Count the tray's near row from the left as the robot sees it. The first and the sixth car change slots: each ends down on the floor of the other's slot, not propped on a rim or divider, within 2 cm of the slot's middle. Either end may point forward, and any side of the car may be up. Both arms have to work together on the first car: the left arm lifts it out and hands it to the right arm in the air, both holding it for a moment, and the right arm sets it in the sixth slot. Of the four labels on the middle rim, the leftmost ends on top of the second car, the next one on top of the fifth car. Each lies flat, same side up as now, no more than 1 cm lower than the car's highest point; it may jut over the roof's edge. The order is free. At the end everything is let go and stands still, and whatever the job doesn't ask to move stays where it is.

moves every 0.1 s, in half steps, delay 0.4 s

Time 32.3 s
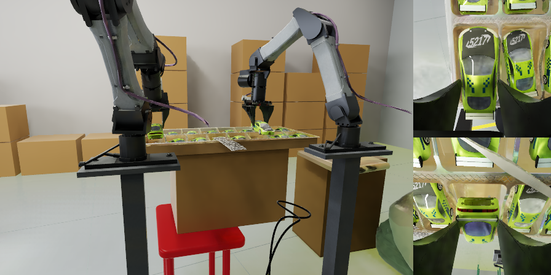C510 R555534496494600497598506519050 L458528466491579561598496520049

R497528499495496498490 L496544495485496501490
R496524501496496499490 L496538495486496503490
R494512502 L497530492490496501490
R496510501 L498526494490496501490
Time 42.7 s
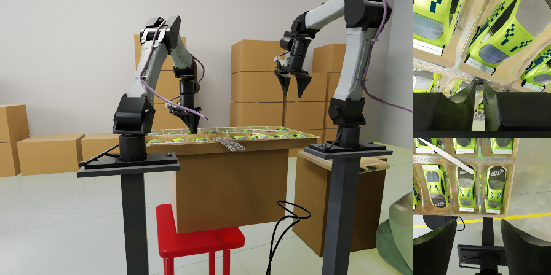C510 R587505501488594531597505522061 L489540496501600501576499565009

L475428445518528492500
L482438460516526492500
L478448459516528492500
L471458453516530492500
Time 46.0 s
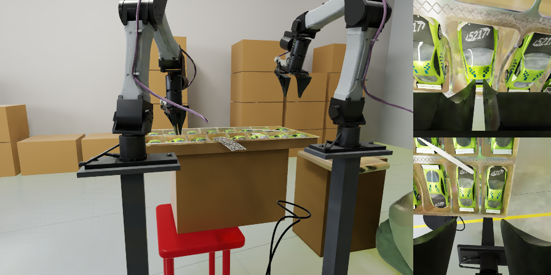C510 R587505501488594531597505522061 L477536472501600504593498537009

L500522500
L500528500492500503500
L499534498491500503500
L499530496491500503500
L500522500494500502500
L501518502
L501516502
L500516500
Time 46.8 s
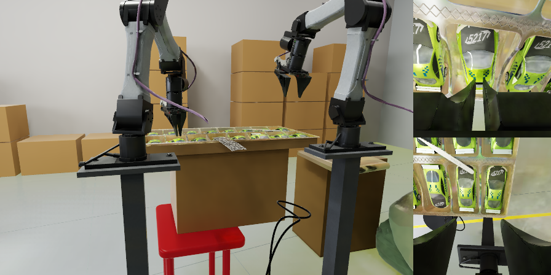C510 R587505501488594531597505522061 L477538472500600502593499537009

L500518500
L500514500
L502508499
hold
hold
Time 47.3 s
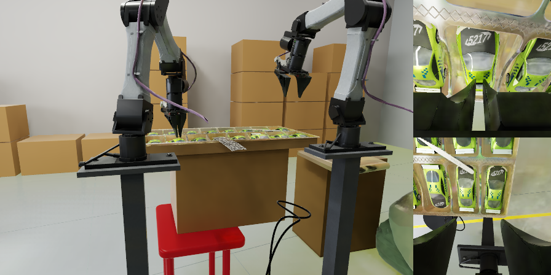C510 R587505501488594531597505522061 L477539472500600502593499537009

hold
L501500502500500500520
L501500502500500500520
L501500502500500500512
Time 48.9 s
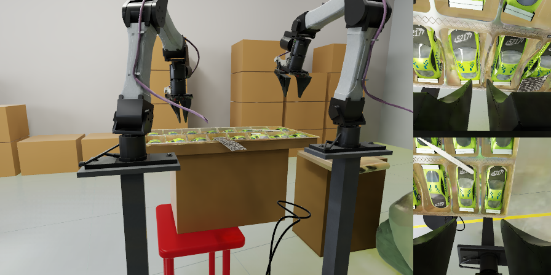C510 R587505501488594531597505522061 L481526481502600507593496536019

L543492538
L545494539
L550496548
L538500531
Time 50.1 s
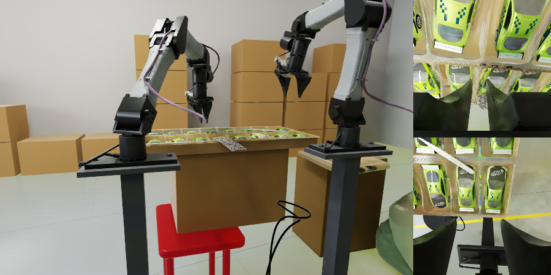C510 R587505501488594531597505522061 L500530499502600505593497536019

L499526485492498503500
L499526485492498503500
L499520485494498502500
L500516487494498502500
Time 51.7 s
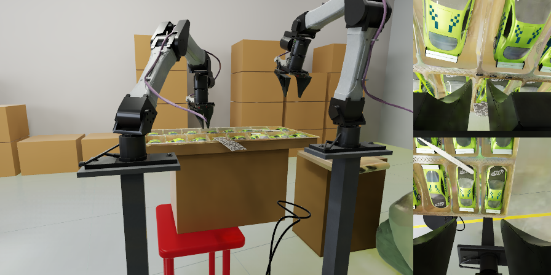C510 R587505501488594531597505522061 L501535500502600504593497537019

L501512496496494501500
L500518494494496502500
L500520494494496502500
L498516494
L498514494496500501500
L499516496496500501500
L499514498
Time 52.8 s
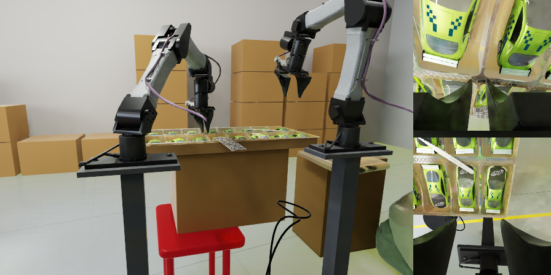C510 R587505501488594531597505522061 L500539498500600500592500539019

L500504500
L500504500
L500504500
L500504500
L500504500
L500504500
L500504500
L499504498
L500504500
L499504498498500501489
L500504500498500501489
L497504499499500503494
L495504498
L495504498
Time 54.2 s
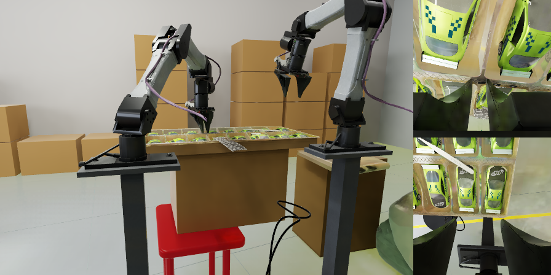C510 R587505501488594531597505522061 L501540498501600500592499539017

L495504498
L495504498
L495504498
L499482509503500503500
L502460518508500499500
L505432520512500498500
L506402517513500495500
L537398510516504492500
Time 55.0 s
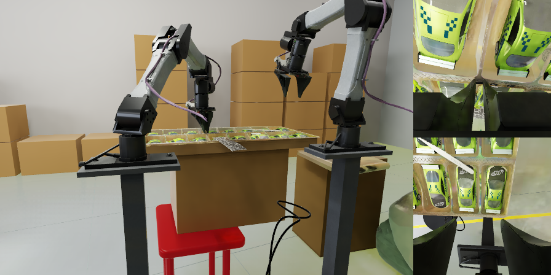C510 R587505501488594531597505522061 L501540499501600500592499539009

L566408501520508489500
L577422491517508488500
L583438482513508487500
L581450485513506487500
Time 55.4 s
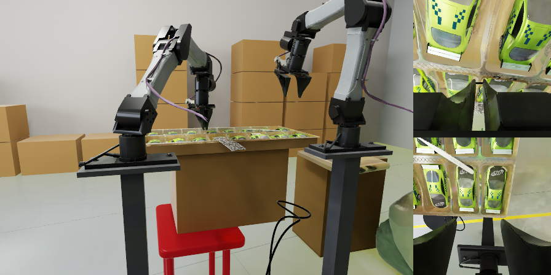C510 R587505501488594531597505522061 L501534498498600499592502539009

L585464482511506488500
L566466488509504489500
L568466487507504489500
L573468486507504489500
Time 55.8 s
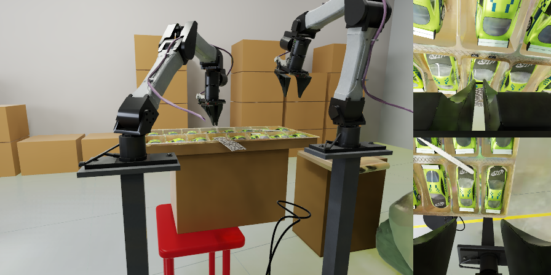C510 R587505501488594531597505522061 L513531494498600501595501532009

L574468483507504489500
L564466484507504489500
L547476490505502490500
L532484495505500490500
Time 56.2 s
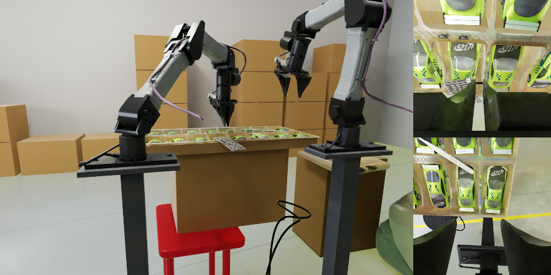C510 R587505501488594531597505522061 L522532490499600501596501528009

L525492498503500490500
L520494497503498490500
L518496496502500493500
L518494496502500493500
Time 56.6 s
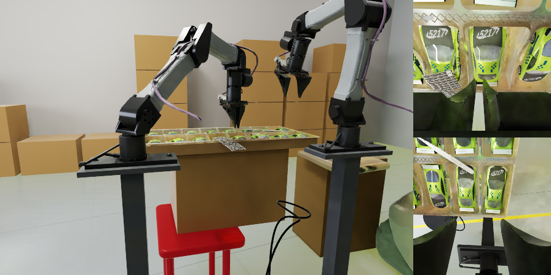C510 R587505501488594531597505522061 L531533485498600501597501524009

L515494499503500490500
L511494502503498490500
L509492501501498491500
L510484505503498490500
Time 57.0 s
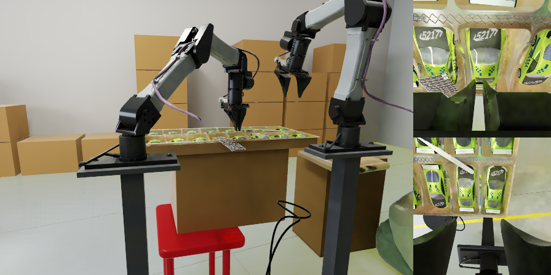C510 R587505501488594531597505522061 L532536485498600501597502524009

L510482505503498490500
L510480505503498490500
L510478505503498490500
L510476505503500490500
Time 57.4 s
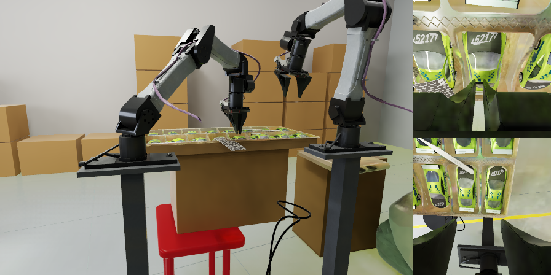C510 R587505501488594531597505522061 L532539484498600501597502524009

L510476505503500490500
L510476505503500490500
L510476505503500490500
L510476503504500492500
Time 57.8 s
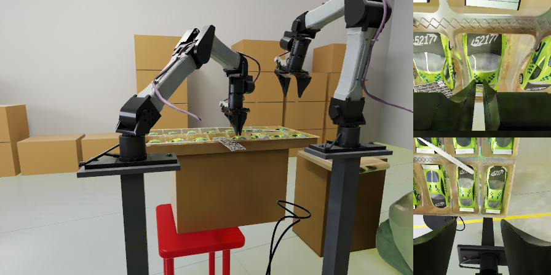C510 R587505501488594531597505522061 L532539484498600501597502524009

L507476502502500493500
L505478502502500495500
L506478504
L503478503
L504482505
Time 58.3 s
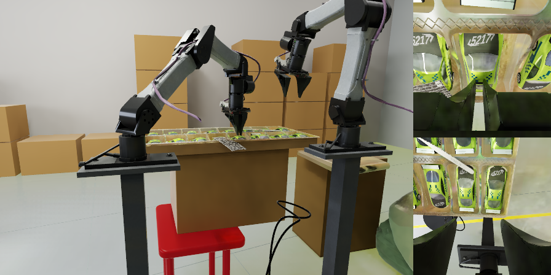C510 R587505501488594531597505522061 L533539484500600500597500524009

L501486504
L501494502
L501496504
L501498504
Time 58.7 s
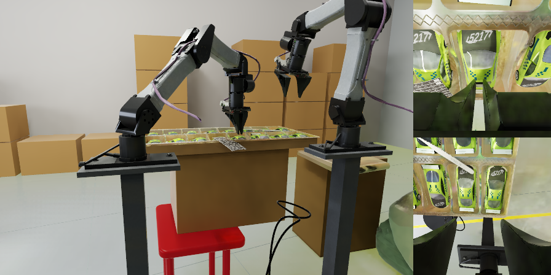C510 R587505501488594531597505522061 L533537484502600501597498524009

L503498503
hold
hold
L498508501
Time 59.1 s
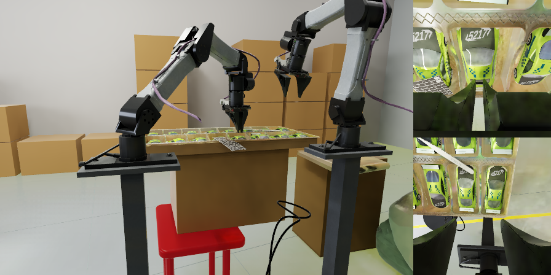C510 R587505501488594531597505522061 L534537484502600502597498524009

L498514501
L497518499497500503500
L497524497
L497528497496500506500
L494534496496500506500
L495532498496500506500
L494532496496500506500
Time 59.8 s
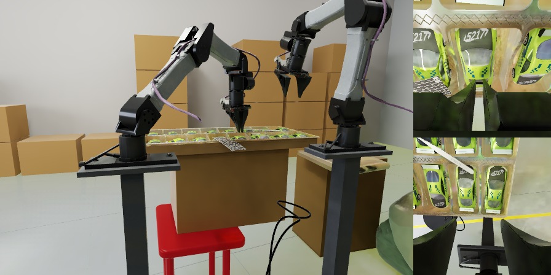C510 R587505501488594531597505522061 L534537485503600502597497524009

L494532496496500506500
L494532496494500506500
L494534496496500506500
L495532498496500506500
L494532496494500506500
L492530494494500506500
L494522496496500506500
L497506499
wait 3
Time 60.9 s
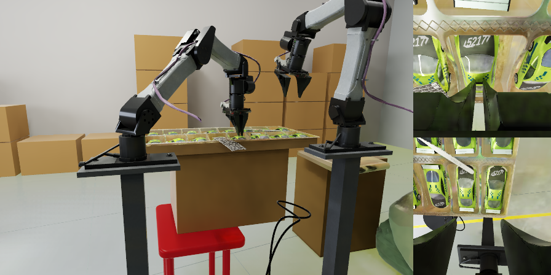C510 R587505501488594531597505522061 L534541485501600500597499524009

hold
hold
hold
L500498500500500500520
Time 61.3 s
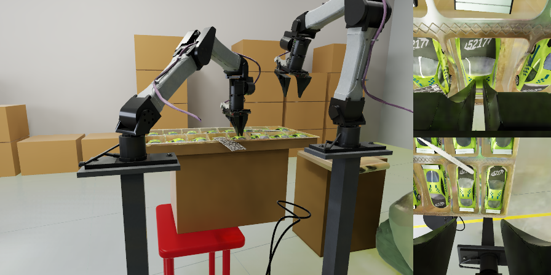C510 R587505501488594531597505522061 L533541485500600500597500524009

L500498500500500500520
L499500498500500500513
hold
L504480505503500497500
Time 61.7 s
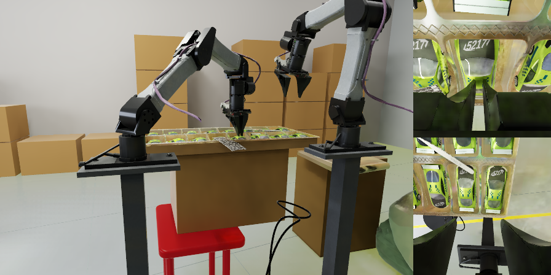C510 R587505501488594531597505522061 L534541485500600501597499524013

L509460514506500494500
L508438512506500494500
L507428508507500496500
L487422492513500500500
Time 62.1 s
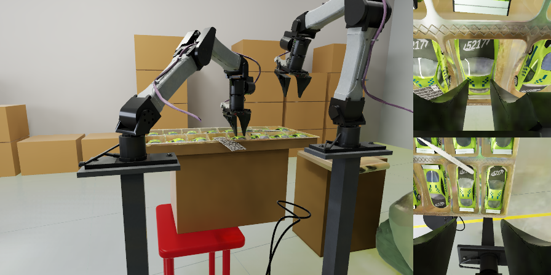C510 R587505501488594531597505522061 L534541485500600501597499524029

L471414484522500503500
L452408476534498505500
L451398481546498505500
L449404481549498508500
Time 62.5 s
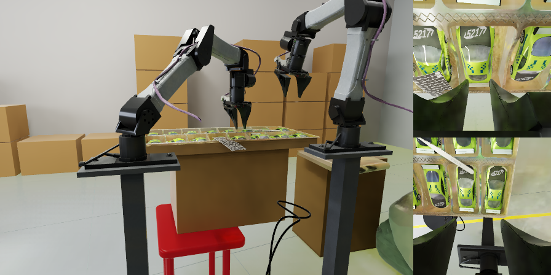C510 R587505501488594531597505522061 L534532486501600502597499524029

L445416481548498511500
L458446487533498510500
L471466495519496506500
L485482501511496502500
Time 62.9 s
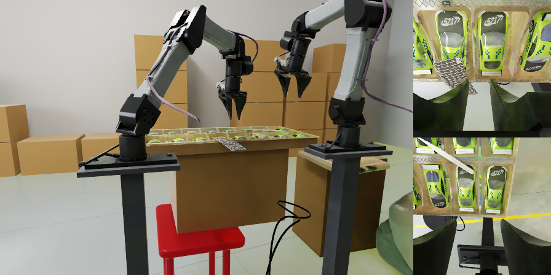C510 R587505501488594531597505522061 L527522482497599516597499524029

L491490499506498500500
L495488498506498498500
L497488497506498498500
L497486497505500496500
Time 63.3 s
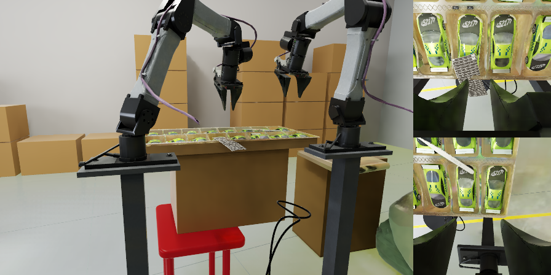C510 R587505501488594531597505522061 L522515481492595531597500523029

L499484498505500496500
L501488497
hold
hold
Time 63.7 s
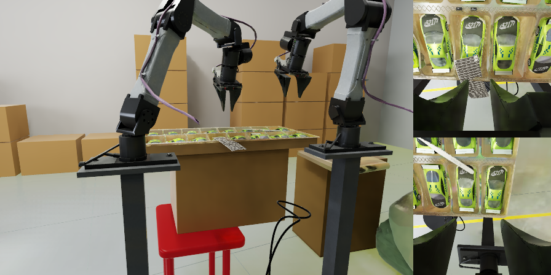C510 R587505501488594531597505522061 L521515481491594532597501524029

hold
hold
hold
hold
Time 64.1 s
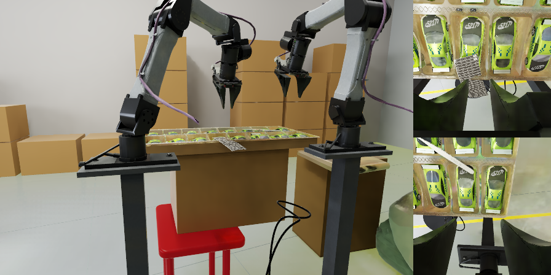C510 R587505501488594531597505522061 L521513480493594534597499524029

hold
hold
hold
hold
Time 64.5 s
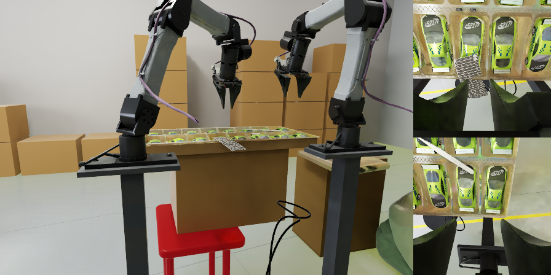C510 R587505501488594531597505522061 L521513480493594534597499524029

hold
hold
hold
hold
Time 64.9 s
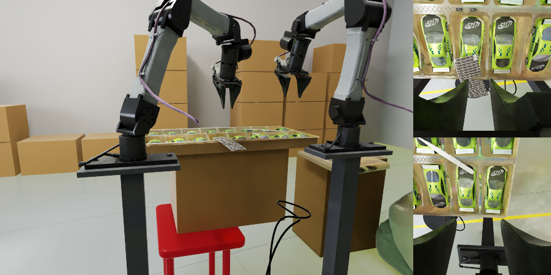C510 R587505501488594531597505522061 L521513480493594534597499524029

hold
hold
hold
hold
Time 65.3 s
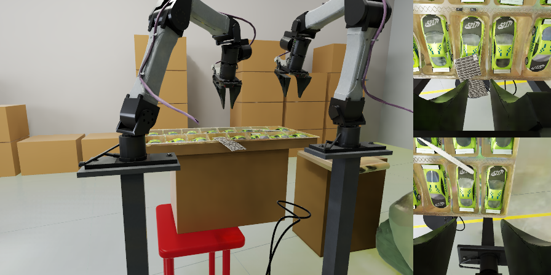C510 R587505501488594531597505522061 L521513480493594534597499524029

done
